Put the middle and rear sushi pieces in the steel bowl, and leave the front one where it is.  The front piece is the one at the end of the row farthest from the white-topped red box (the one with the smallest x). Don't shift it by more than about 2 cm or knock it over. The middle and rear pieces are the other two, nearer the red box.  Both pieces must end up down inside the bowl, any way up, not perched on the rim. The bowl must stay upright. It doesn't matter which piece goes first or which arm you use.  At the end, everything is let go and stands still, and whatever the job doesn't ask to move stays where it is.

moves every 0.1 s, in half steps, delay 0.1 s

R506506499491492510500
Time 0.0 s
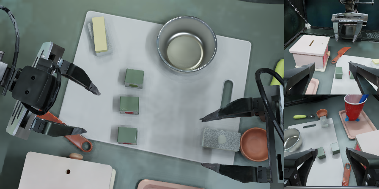C576 R481659285579556476536489593059 L524646270404526502499502400059

R514512498483484519500
R526516496471470533500
R535516494462460541500
R538518498463452545500
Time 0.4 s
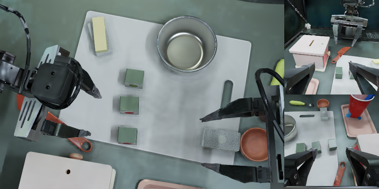C576 R483664284570568479520510597059 L524646270404526502499502400059

R538518500463448547500
R537518502467444546500
R535518504469440546500
R531518505475438543500
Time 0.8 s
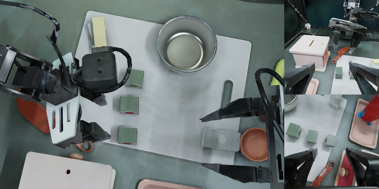C576 R486669283555582484483530594059 L524646270404526502499502400059

R530516507477436542500
R528516507481434542500
R526514510483434541500
R524512510488432539500
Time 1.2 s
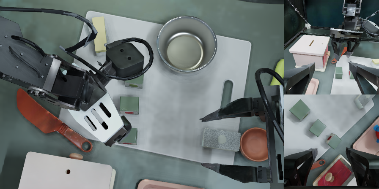C576 R490675283531595492433528569059 L524646270404526502499502400059

R522512510490430538500
R518512511496428537500
R516510511498428537500
R514504512501444528500
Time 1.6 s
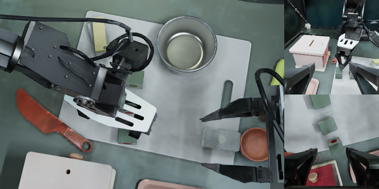C576 R492680284508600498405508529059 L524646270404526502499502400059

R512498512503458520500
R512490508502472510500
R509488507501482504500
R509486507500492500500
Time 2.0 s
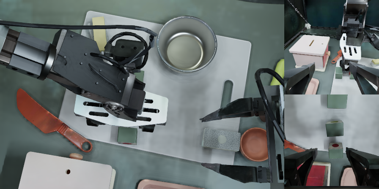C576 R492682284498600501401498511059 L524646270404526502499502400059

R511484506
R511482506
R511482506
R511482506
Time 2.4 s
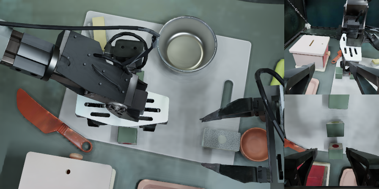C576 R492682285497600501400496509059 L524646270404526502499502400059

R509484505
R509484505
R509484505
R509484505
R509484505
R509484505
R509484505
R509484505
R513482492
R515480479499498494500
R509502470
R504522463499502496500
R500534474
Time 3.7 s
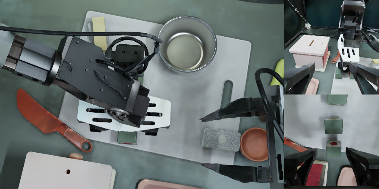C576 R494684281498600501400498508059 L524646270404526502499502400059

R496538490
R498526500
R498516502
R500506502
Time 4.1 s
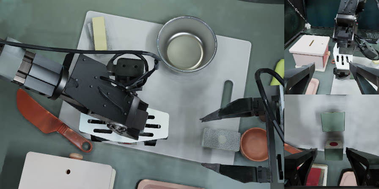C576 R493691279498600501400498509059 L524646270404526502499502400059

R502500502
R501494504500498500460
R501492504500498500460
R500490502500498500470
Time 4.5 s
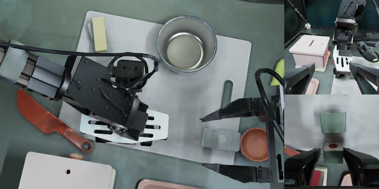C576 R493692279497600501400497508036 L524646270404526502499502400059

R500490502500500498479
R502488502500500498479
R502488502500500498479
R508462499499500496490
R518432497499500492490
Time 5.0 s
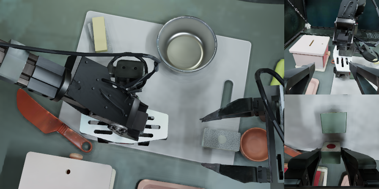C576 R492692279497600502400496508036 L524646270404526502499502400059

R521398503498498490490
R520372509498498488490
R530376535498498490490
R543386562499498492490
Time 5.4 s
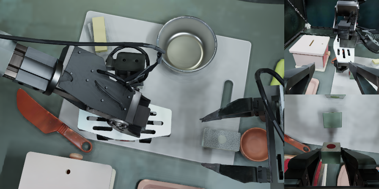C576 R494678280498600501400498508036 L524646270404526502499502400059

R554422590499496494490
R560448603499496496490
R562468605
R562478603
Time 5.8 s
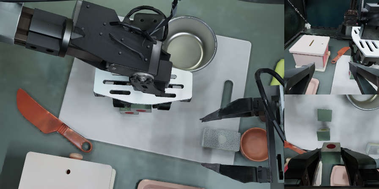C576 R504671296497600501400497507036 L524646270404526502499502400059

R564476603499496494490
R564474603501496494490
R562476603501498494490
R562478603
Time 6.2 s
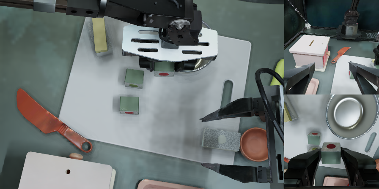C576 R514671312497600500400497506036 L524646270404526502499502400059

R552484593
R546488579
R534490557501498496490
R527492540
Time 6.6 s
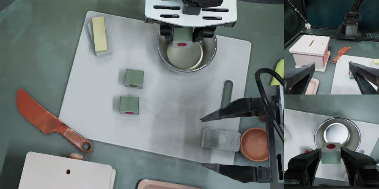C576 R522674326497600500400497505036 L524646270404526502499502400059

R518492523501500496490
R511492516
R508484511
R506476511
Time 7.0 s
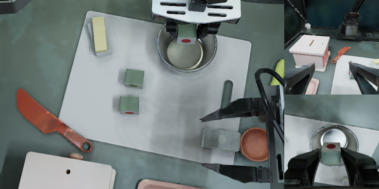C576 R523678327496600500400496505036 L524646270404526502499502400059

R504472511
R506472511
R506472511
R504472511
R504472511
R504472511
R504472511
R504472511
R506472509
R505476505
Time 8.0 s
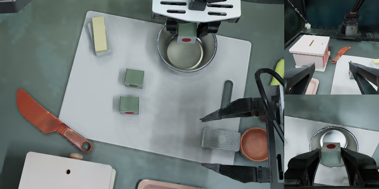C576 R523677328496600500400496505036 L524646270404526502499502400059

R505478503
R504478501
R504478501
R504478501
R504478501
R504478501
R504484501
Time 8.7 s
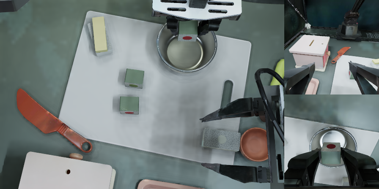C576 R524676328497600500400497505036 L524646270404526502499502400059

R502492500
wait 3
R496520501499500504490
R492542501499500506490
R492566501
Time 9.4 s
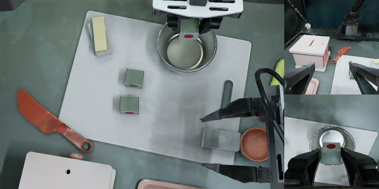C576 R524675328498600500400498505036 L524646270404526502499502400059

R490588502499500506490
R490592500499500506490
R490586500499500506490
R488570500499500508490
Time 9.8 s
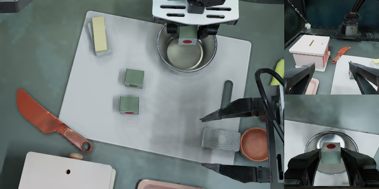C576 R524685329499600501400499505036 L524646270404526502499502400059

R486560498497500509490
R488548498497500509490
R488542498497500507490
R488536498499500506514
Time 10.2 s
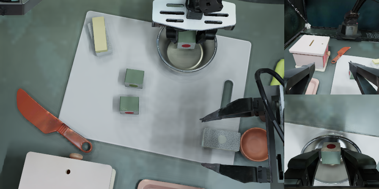C576 R524689329499600501400499506036 L524646270404526502499502400059

R488532498499500506506
R487530496497500509500
R487528496499500506500
R487530496499500506500
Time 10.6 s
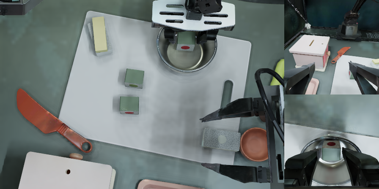C576 R524689329499600501400499506042 L524646270404526502499502400059

R487528496499500506500
R489526496499500506500
R495494497499500504500
R502462498500500500500
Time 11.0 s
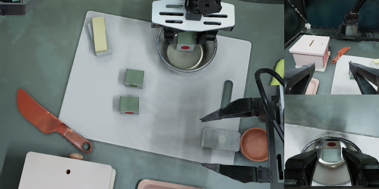C576 R524689329498600501400498506042 L524646270404526502499502400059

R496432487
R489408473500502498500
R458428446500502502517
R431460418499502504517
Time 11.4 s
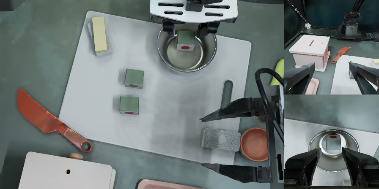C576 R522676327499600501400499505049 L524646270404526502499502400059

R416490401499502506510
R412508399
R413514403
R413518407499498504500
